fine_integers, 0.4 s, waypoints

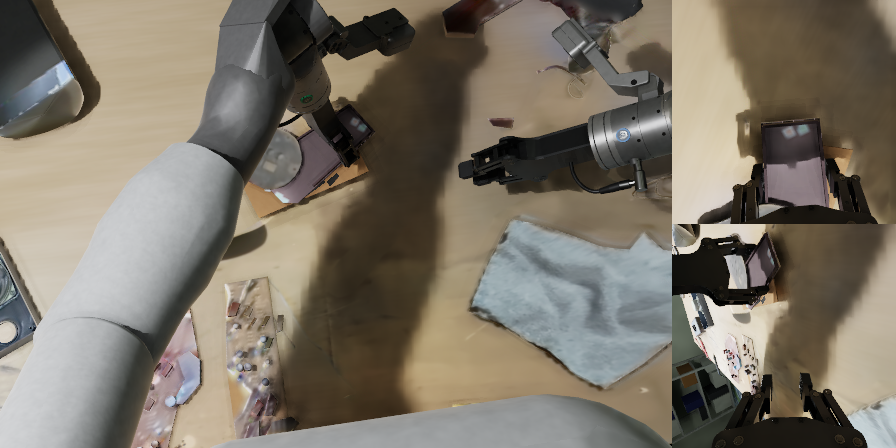R 389 -170 100, 7 79 -61, -6 -61 -79, 26. L 480 -18 29, -4 -18 -98, -86 -50 13, 59. Camera 122 25 920, 27 -4 -96, -14 -99 0
38903,-16968,10032,-22301,1000,-445,2636,48016,-1834,2894,25783,-14628,825,5922

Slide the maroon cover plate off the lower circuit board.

38905,-16960,10024,-22297,1002,-446,2594,48026,-1789,3550,25802,-14612,822,1855
